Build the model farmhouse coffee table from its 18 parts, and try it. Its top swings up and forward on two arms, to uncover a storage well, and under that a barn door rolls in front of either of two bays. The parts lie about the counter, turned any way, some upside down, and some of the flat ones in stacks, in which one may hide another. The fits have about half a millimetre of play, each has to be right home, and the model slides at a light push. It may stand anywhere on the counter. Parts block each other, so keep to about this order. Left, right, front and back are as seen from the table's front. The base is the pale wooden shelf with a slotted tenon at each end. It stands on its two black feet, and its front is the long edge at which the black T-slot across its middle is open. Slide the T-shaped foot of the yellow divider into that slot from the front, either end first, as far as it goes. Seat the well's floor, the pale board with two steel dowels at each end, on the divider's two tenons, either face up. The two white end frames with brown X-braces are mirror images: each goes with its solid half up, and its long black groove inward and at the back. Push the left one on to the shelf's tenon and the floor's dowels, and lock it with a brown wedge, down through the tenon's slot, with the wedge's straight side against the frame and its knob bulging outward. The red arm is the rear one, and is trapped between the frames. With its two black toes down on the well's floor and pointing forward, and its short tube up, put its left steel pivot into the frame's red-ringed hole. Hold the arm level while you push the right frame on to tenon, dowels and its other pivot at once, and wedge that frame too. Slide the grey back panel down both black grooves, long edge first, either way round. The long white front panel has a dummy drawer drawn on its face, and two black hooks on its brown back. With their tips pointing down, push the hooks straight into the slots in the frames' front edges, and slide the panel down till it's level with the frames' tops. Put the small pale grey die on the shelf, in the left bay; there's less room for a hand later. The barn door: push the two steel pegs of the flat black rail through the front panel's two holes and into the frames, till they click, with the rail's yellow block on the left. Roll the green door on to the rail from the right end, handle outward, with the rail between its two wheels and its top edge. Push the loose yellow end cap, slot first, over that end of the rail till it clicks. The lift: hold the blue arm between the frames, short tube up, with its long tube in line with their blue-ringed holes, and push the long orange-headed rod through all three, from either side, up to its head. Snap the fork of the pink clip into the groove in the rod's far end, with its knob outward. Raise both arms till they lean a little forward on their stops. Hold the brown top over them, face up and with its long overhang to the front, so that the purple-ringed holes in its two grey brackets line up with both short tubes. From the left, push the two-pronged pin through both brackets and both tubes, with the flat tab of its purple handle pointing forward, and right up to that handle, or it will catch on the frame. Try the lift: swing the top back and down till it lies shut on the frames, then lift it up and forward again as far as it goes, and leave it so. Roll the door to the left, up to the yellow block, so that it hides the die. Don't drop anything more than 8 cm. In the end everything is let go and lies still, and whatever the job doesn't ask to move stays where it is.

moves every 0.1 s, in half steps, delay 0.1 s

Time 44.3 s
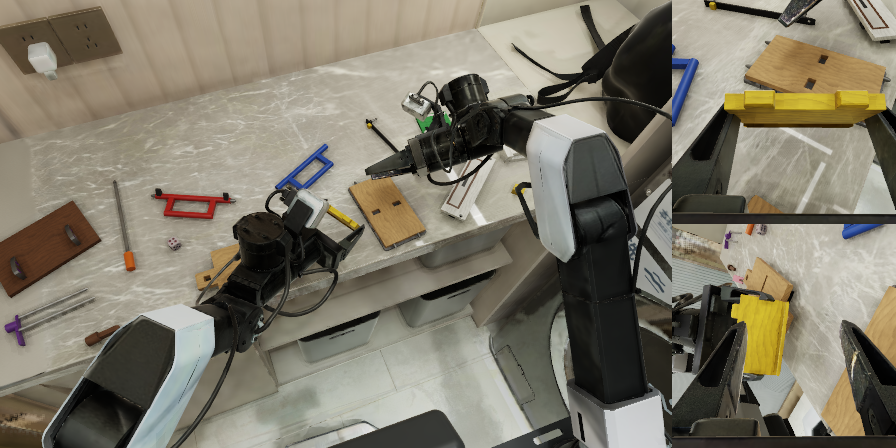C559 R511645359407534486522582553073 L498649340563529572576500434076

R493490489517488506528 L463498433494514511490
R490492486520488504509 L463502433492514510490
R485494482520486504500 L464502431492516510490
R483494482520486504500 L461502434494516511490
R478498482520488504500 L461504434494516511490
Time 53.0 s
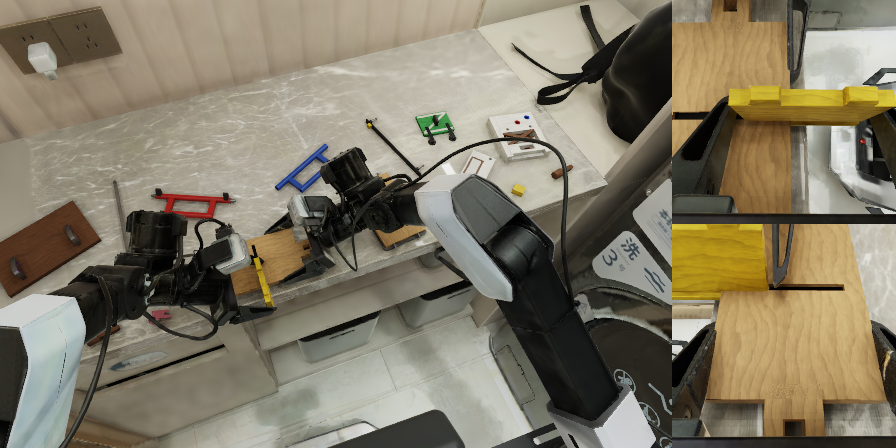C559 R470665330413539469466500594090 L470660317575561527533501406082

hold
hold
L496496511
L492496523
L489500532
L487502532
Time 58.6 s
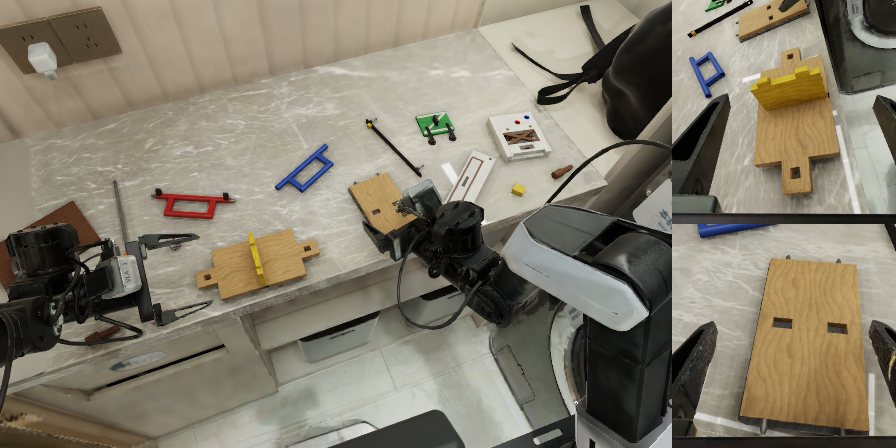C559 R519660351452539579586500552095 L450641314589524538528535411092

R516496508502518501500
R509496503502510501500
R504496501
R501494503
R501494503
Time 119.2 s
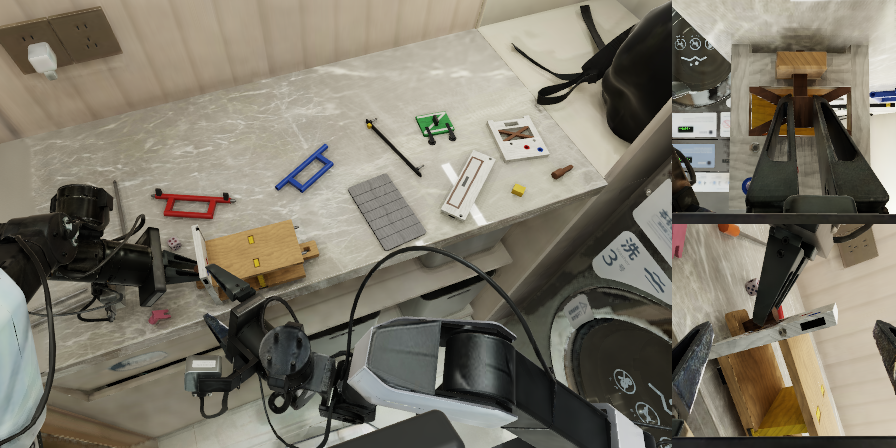C559 R450649308426508567522409535101 L444658321569569522470500595014

L504510499
L504510499
L504510499
L504510499
L504510499
L504510499
L503510499
L503508499
L503508499
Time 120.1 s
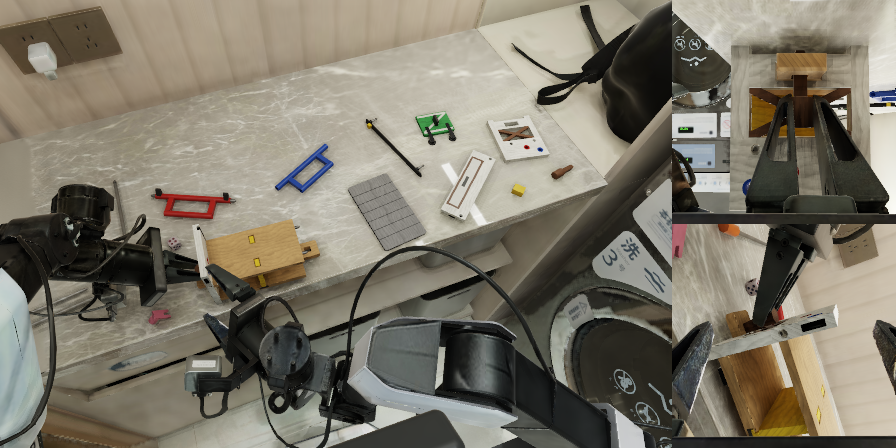C559 R450649308426508567522409535101 L444659321569569522470499595014

L503508497
L503508497
L503508499
L503508499
L500500500500500500514
L497490501503500499511
L497490501503500499507
L497488501
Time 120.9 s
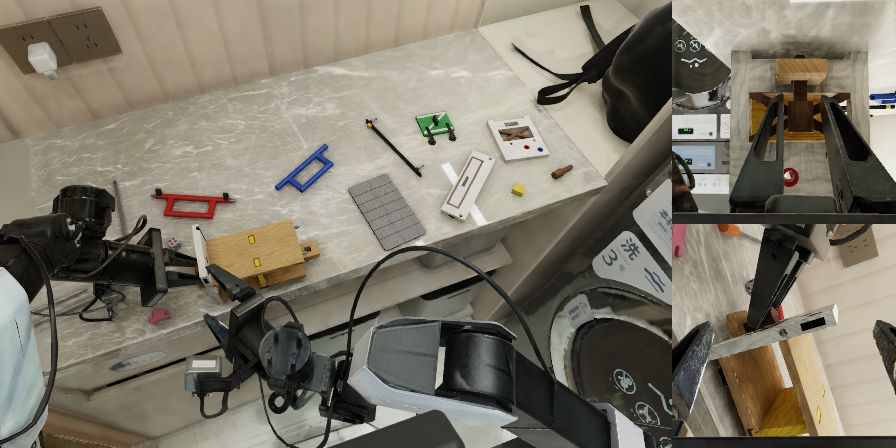C559 R450649308426508567522409535101 L444659321569569522470499595025

L497488501
L497488501
R527488501489510507500 L481472494
R552476500479520514500 L464452488
R565470507479520514500 L465456491510504501500
R568476518482516511500 L474466496518508504500
R570488525483516507500 L485474493518510504500
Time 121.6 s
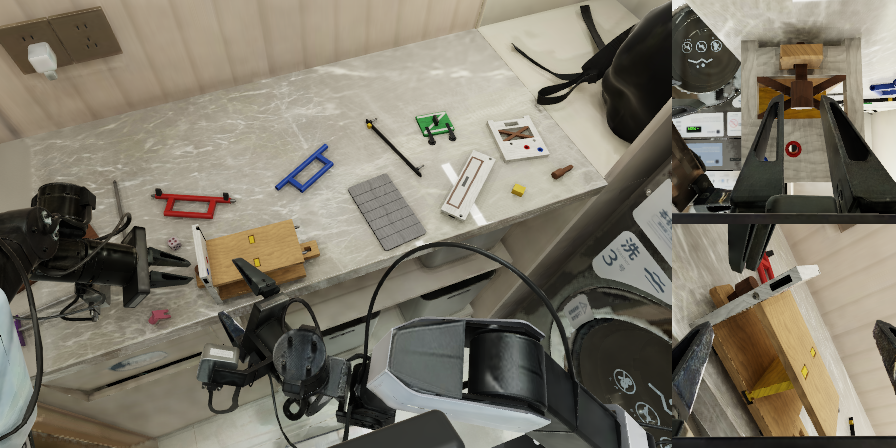C559 R461645309434512574535417544101 L439654319569569522475494597025

R572492532485518506500 L490476491518512504540
R571490534487516508500 L490478491520514504540
R572492536487516508500 L492478491522514503540
R547494524492510504500 L494482494515508501540
R547496524492508504500 L494482494514508502530
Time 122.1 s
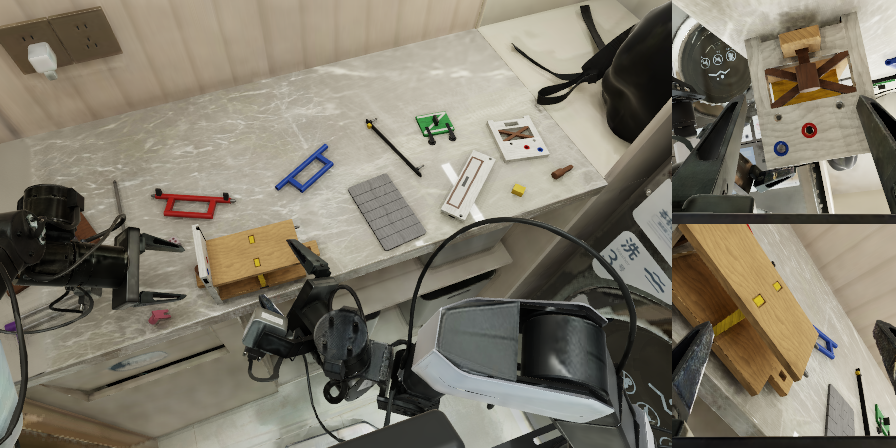C559 R477643316443517581546425548101 L438652317569568524487479597087

R559498532487510506500 L494480494520512504513
R571496540487512506500 L494478494522514505500
R571494540489512507500 L494476494522514505500
R569498540487512506500 L494478494522514505500
R570500542488512504500 L496478494522514505500
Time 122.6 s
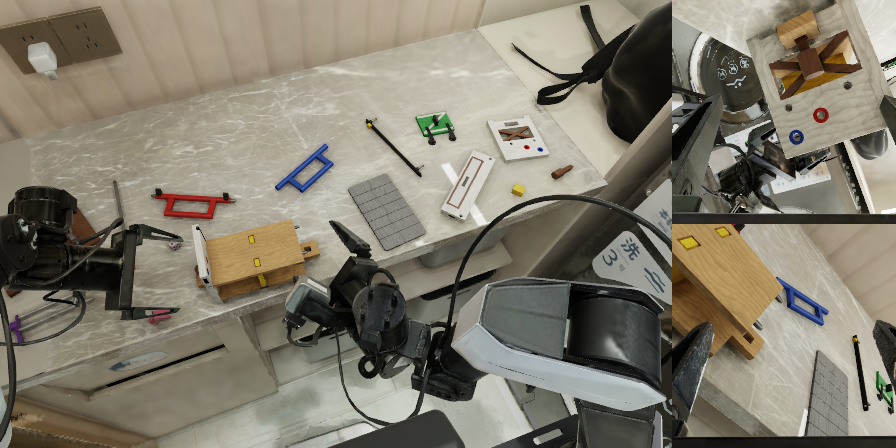C559 R492643324449522583554433551101 L438650316569568525502463593100

R546498528495508503500 L495482496514508502500
R546500528494510504500 L497482497514508502500
R555502533489510507500 L496480494520512504500
R570500544489512507500 L496478494522514505500
R546496528495508503500 L495480496514506502500
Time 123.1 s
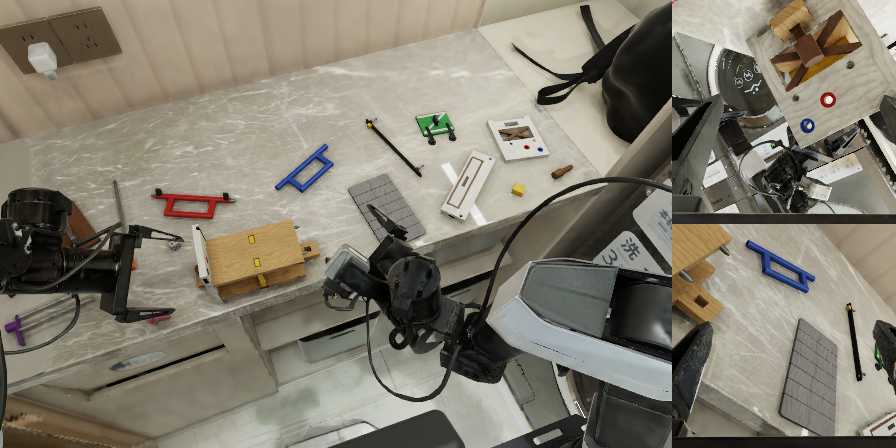C559 R504643332454526585561440552101 L438648315569567527514451586100

R546500528493508502500 L497482497514506502500
R554502535490508505500 L497482495520512504500
R571500547489514507500 L497478495523514506500
R546500528494510504500 L497482497514508502500
R544500527495508503500 L499482497514508502500
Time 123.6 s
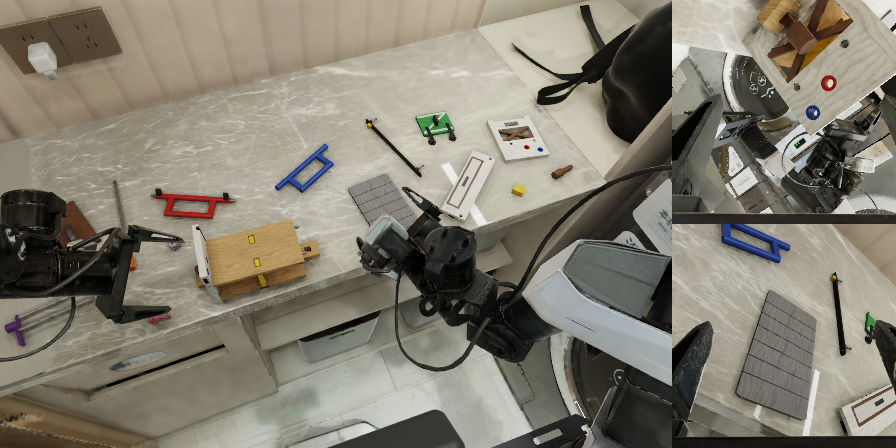C559 R516644340459530586567445551101 L438646314569566529524441577100

R551502536492508506500 L501482496520512504500
R570500548491514508500 L504480495522514505500
R545498530494510504500 L501480496514510502500
R543500529494508504500 L501482496514510502500
R551500538492508506500 L503482497520512504500
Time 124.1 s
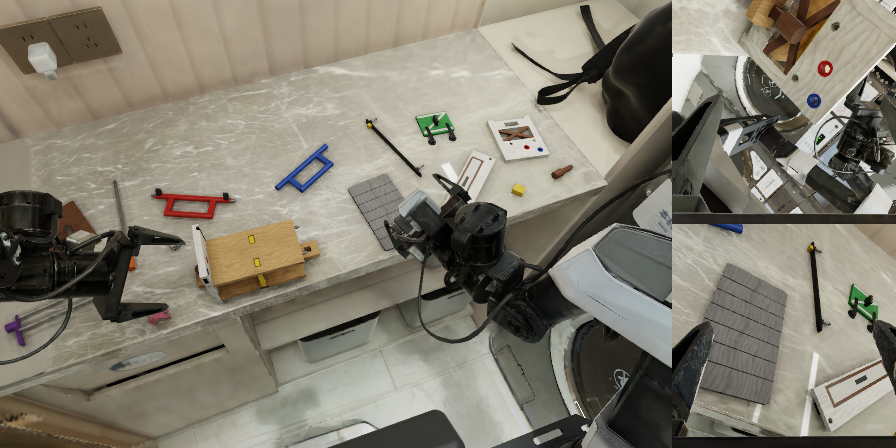C559 R526645347461535586571452552101 L438644313569565530534433566100

R570502548490514505500 L503478497523514506500
R542498531494508504500 L501480496514508502500
R542500531494508504500 L503482497514508502500
R551506538492510506500 L505482497520512504500
R568508550490514505500 L506480496522514505500
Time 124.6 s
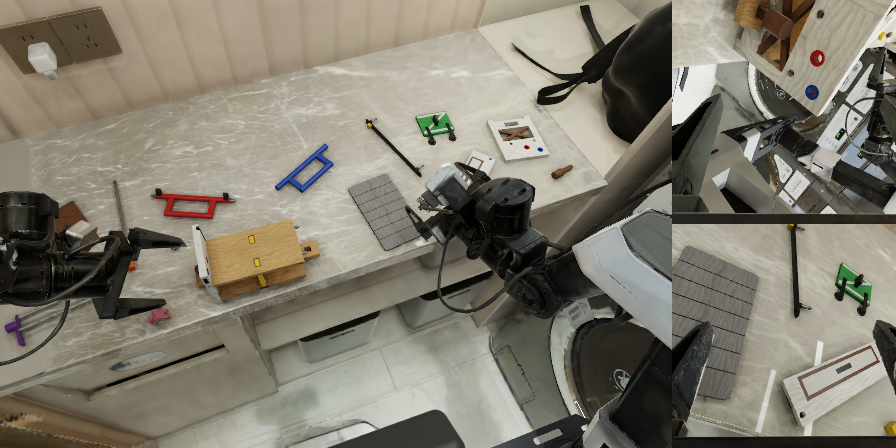C559 R539646356467539586577458549101 L439643313569564533544426552100

R542504531494508504500 L505482497514510502500
R542504531494510504500 L505482497514510502500
R548506539492508506500 L507482498520514504500
R565508551489512507500 L508480496523514506500
R544506533492510504500 L506482496516508503500
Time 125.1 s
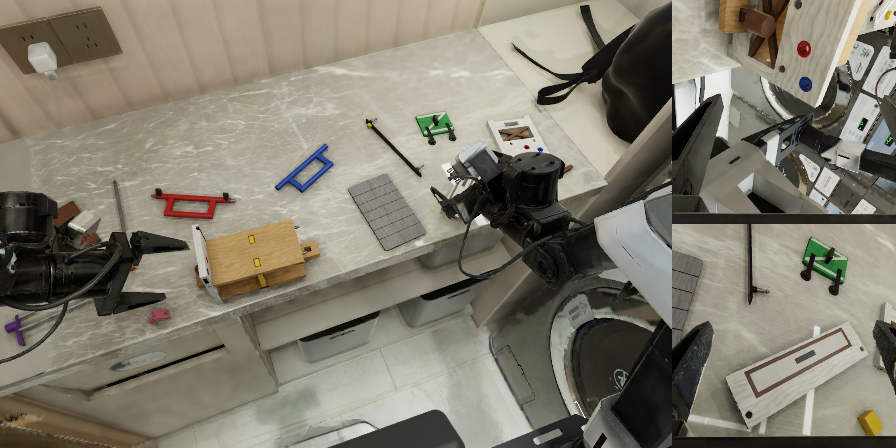C559 R551648365471544585581465546101 L440641313570562535552422535100

R542506533492510504500 L506482496514508502500
R548508539489510507500 L507482498520514504500
R560508547490512505500 L509482499522514505500
R542504533494508504500 L507484498514508502500
R531504527494508504500 L505484497512508502500
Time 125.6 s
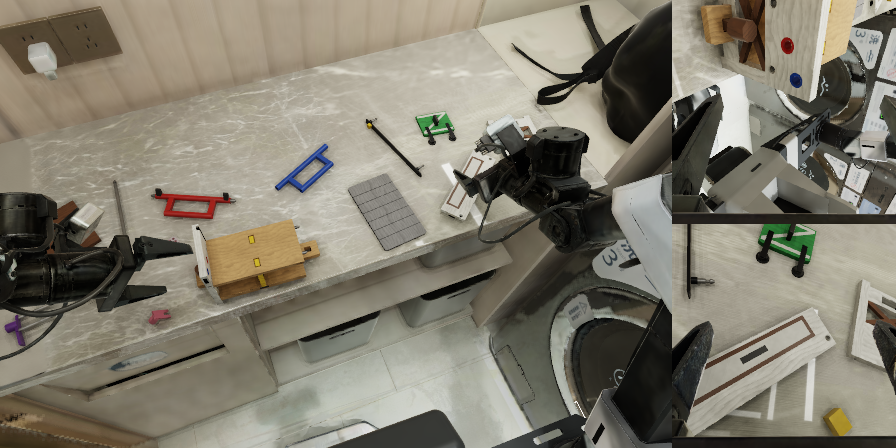C559 R561649373475549584586471543101 L441639312571561536558421520100

R530506525494508504500 L505484497514508502500
R530506525495506503500 L505484497511506504500
R525506519495506503500 L505484497509506503500
R520504517497504503500 L504486499508506501500
R516502514497504503500 L503488499508504501500
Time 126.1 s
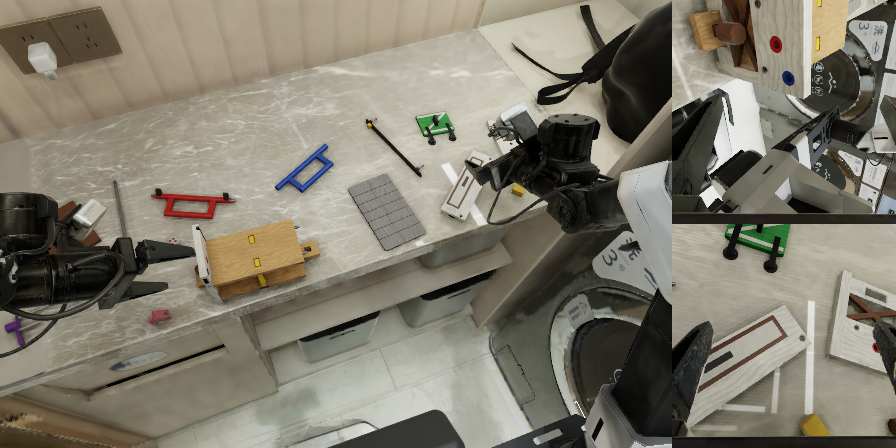C559 R566651378477552583588475540101 L442638312571560536561421511100

R517502512497504503500 L503488499508502501500
R515502511 L503486499506502500500
R515504511497504501500 L503486497506504500500
R516504509496504501500 L503488499508504501500
R511502506 L503488499
